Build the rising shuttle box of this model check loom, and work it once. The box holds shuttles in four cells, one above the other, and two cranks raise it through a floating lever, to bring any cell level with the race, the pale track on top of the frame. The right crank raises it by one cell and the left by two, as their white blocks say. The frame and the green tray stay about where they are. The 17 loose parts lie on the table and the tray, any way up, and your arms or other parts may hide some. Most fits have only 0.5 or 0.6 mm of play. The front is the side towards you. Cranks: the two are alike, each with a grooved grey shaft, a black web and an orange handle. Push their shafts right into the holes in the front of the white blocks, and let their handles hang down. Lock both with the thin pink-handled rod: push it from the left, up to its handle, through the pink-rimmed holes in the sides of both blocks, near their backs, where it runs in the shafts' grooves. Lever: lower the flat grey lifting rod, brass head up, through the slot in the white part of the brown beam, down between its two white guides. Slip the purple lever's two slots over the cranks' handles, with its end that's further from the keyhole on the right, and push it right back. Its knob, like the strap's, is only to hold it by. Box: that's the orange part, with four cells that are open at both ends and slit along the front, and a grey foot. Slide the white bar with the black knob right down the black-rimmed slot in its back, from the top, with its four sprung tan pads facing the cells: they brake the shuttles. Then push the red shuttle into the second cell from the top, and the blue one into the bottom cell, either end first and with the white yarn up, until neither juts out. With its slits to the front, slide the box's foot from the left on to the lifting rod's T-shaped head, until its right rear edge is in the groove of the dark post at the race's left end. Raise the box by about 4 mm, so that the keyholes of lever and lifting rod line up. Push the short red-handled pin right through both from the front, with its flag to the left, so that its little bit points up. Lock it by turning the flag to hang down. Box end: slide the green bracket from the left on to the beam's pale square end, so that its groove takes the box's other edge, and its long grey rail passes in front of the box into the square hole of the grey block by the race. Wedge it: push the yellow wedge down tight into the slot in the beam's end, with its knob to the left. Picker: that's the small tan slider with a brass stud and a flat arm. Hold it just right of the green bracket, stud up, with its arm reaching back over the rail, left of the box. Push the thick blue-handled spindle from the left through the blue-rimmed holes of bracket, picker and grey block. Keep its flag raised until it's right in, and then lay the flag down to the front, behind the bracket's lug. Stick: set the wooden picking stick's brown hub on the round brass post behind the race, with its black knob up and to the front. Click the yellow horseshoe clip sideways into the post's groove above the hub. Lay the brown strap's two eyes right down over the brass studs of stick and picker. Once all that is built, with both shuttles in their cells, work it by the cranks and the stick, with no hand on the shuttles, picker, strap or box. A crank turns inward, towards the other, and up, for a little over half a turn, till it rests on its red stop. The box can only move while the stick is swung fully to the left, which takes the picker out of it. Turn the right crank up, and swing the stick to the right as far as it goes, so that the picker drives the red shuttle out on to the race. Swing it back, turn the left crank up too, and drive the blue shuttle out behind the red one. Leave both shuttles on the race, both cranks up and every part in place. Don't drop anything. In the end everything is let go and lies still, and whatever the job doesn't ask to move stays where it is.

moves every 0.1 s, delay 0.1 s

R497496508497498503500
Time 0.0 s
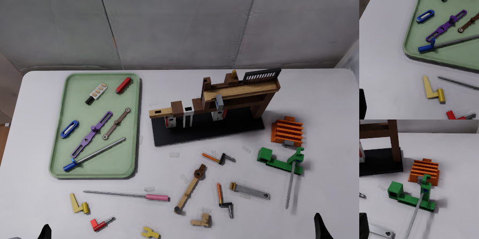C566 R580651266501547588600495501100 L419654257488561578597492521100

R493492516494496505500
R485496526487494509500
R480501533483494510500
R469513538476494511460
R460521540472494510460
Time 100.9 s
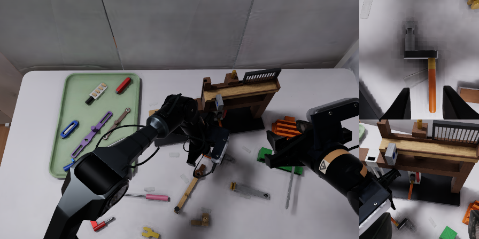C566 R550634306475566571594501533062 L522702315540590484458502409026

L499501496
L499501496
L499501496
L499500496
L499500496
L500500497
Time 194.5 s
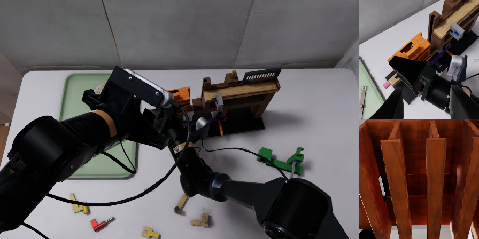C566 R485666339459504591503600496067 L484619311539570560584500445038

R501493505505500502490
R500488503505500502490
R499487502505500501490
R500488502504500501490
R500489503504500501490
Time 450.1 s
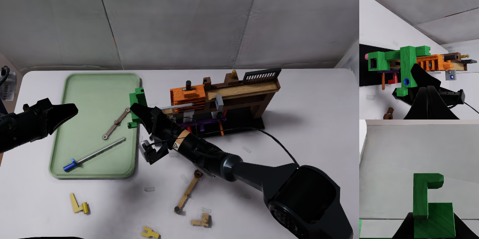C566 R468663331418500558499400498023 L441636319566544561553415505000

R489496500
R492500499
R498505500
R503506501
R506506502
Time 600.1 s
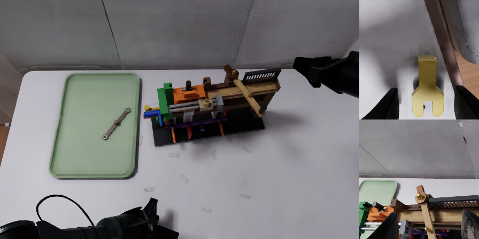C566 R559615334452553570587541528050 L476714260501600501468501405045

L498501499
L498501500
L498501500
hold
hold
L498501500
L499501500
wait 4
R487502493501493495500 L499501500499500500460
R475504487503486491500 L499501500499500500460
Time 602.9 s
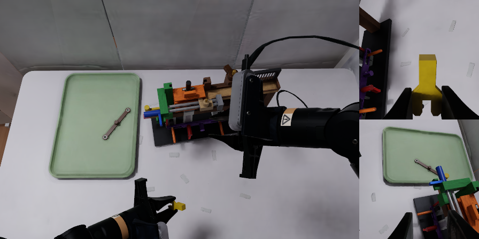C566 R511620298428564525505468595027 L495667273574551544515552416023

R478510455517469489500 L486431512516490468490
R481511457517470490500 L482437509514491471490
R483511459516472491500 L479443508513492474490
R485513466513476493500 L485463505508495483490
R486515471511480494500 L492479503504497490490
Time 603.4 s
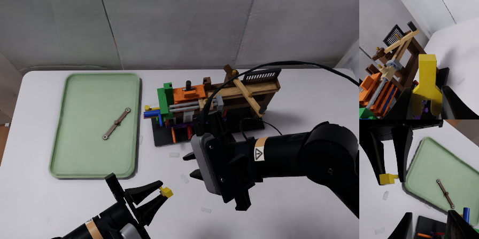C566 R502624281428568509462450578027 L490644277580511559544556430023

R486517483507487496500 L497490501502498495490
R485518493504494498500 L498493500501499497490
R490514500 L498494501502499497490
R495510501 L498494501501499497490
R499507500 L499494500
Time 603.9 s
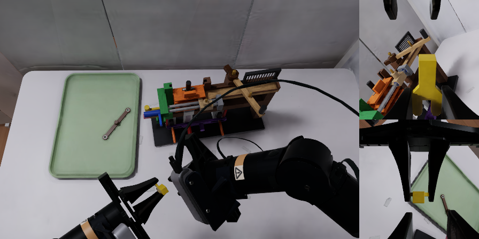C566 R496628275428570504451445567027 L489642278579506561548555432023

R501505500 L499494501
R501505500 L499494501
R501505500 L499494501
R501505500 L499494501
R501505500 L499494501
R501504500 L499494501
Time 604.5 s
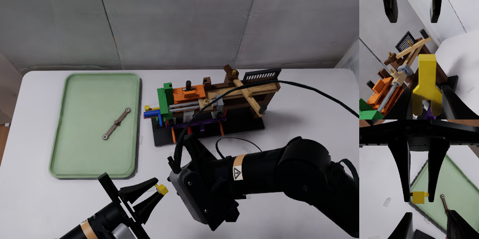C566 R496629275429570504450445567027 L489642278579506561548555432023

R501503500 L499494501
L499494501
L499494501
L499494501
L499494501
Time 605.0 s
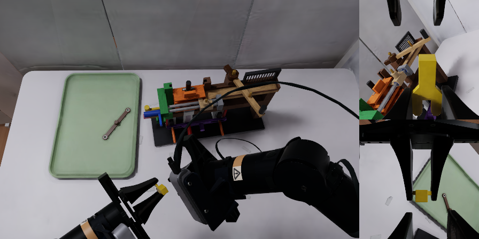C566 R496629275429570504450446567027 L489642278579506561548555432023

L499495501
R496506499 L499496500
R491511498 L499497500
R489514499 L499498500
R488515500
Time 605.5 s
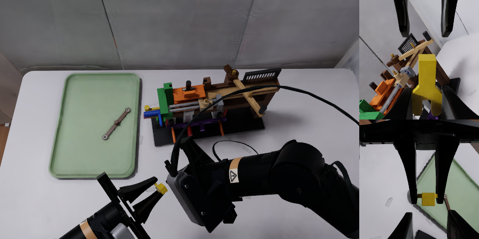C566 R495632275429570504450445567027 L488641278579504562550555433023

R488514501
R488514501
R492509501
R496504501
hold
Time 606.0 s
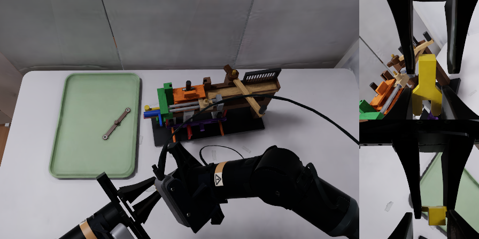C566 R491637275429571504450446567027 L488640278579504562550555433023

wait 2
R498498500
R497495500
R497495500
R498495500
R499496500
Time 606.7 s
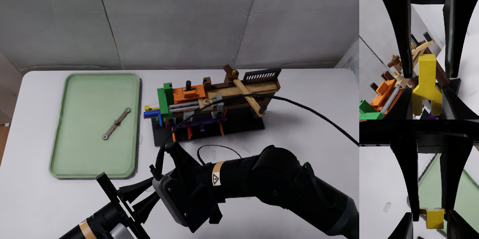C566 R490637275429571504449445567027 L488640278579504562550555433023

R500497500
R500498499
hold
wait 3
R501499499499500500473
R501499500500500500473
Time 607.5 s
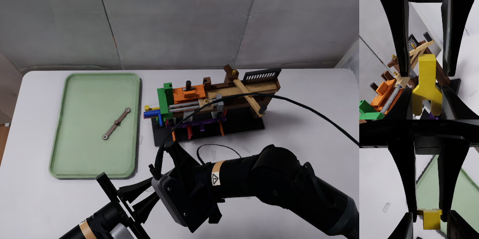C566 R490636275429571504450445567020 L488640278579504562550555433023

R500500500500500500488
R500500500500500500490
R500499500500500500490
R500500500500500500490
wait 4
L500500500500500500526
L500500500500500500526
L500500500500500500520
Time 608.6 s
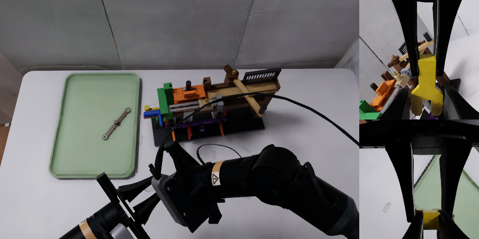C566 R490636275429571504450445567011 L488640278579504562550555433036

hold
hold
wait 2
L491501492501501502500
L482502484
L478498477501502501500
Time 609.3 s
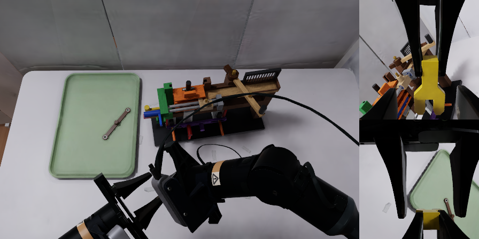C566 R490636275429571504450445567011 L487639277579502561551555433048

L479494474501504500500
L481472468503508490500
L483452462505513482500
L477443459506516476500
L471441459506517474500
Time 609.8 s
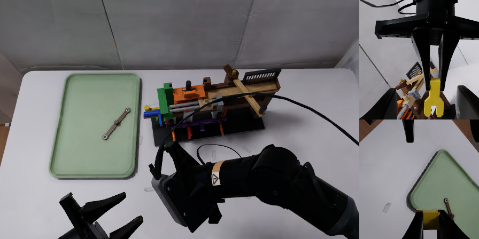C566 R490636275429571504450445567011 L477626264583484553553550432048

L469437463504517475500
L470434467502517477500
R508500511507500497490 L486429477498513487500
R516501521515500493490 L502426486495510496500
R524505533522500487490 L527433501492506506500
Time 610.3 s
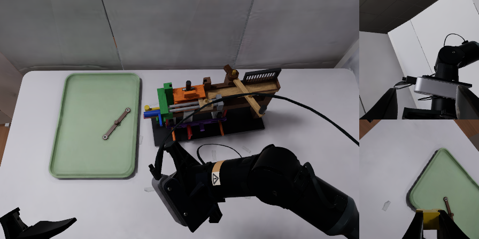C566 R490637276431572506448444565011 L466597251581454535553536423048

R530506541527500484490 L547443513489503513500
R535507548528501480490 L559457527487501517500
R537507552529501478490 L562465536485501517500
R539505556529501476490 L558476545484500516500
R540504558528501475490 L553484551484500515500
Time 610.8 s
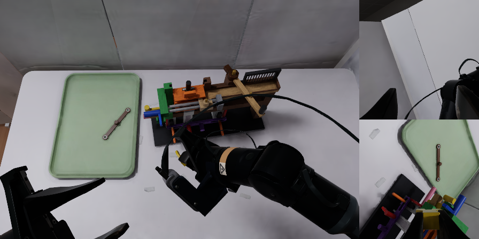C566 R502641293449579533433439542011 L483572261587472541549530418048

R540503560527501473490 L548499558484499515500
R539501560526501472490 L544511563484498515500
R538497560525501472490 L539524565483498515500
R538495558524500471490 L534532566482498514500
R536491556523499471490 L527541566483497513500
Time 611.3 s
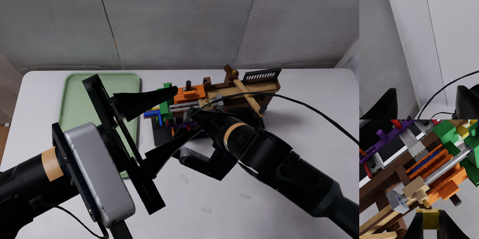C566 R517643316479576562412457522011 L501573288587499549548520415048

R534487554523499470490 L521543563484497512500
R531486549521498471490 L516548561484497511500
R528487545520498472490 L512552560483497510500
R521497535516498477490 L507555558483497510500
R515507527512498482490 L504556556483498509500
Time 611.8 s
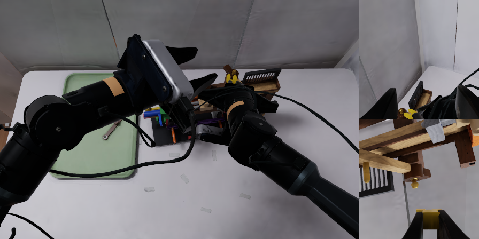C566 R529640337504557582401490512011 L508592317581524553553507415048

R509518516506499490490 L500551548484498507500
R505523508503499496490 L498546541486498506500
R503516504 L499528523491500503500
R503508502 L501513508495501501500
R503502502 L502502499
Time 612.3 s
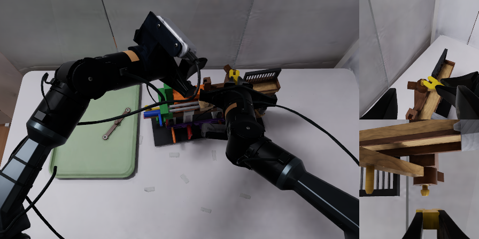C566 R531646341508550586400501508011 L506611336576541551558496418048

R504501502 L503498496
R504501502 L503499496
R504501501 L503500496
R504501501 L503500496
R504501501 L503500496
R504501501 L503500496
R504501501 L502499497
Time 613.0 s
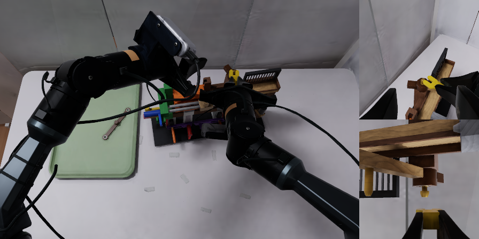C566 R531646342508550586400501508011 L506611336576541551557495418048

R503500501 L502500498
R502500501 L501500499
R502500501
R502500501
R502500501
R502500501
R502500501
